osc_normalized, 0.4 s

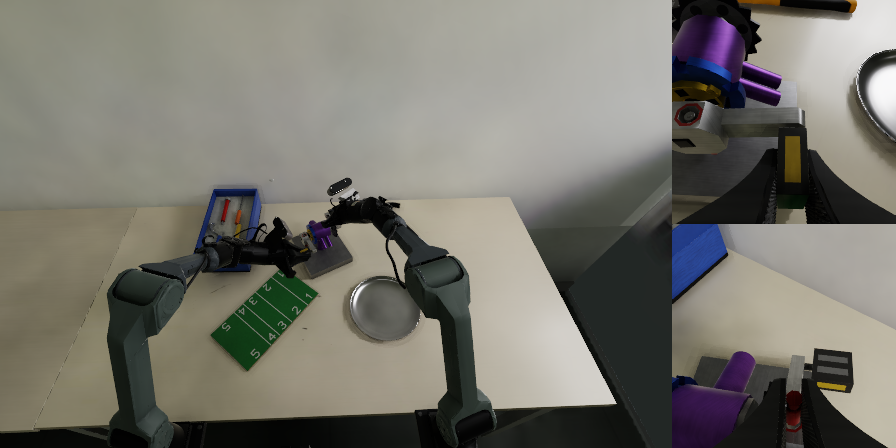R 560 -74 152, 60 46 -65, 57 -82 -5, 8. L 430 18 118, 31 -76 -57, -90 -43 9, 14. Camera -111 -55 895, 64 -2 -77, -4 -100 0

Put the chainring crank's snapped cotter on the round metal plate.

[0.003, -0.001, -0.005, 0.001, -0.003, 0.004, 1.00, 0.000, 0.000, 0.000, 0.000, 0.000, 0.000, 1.00]
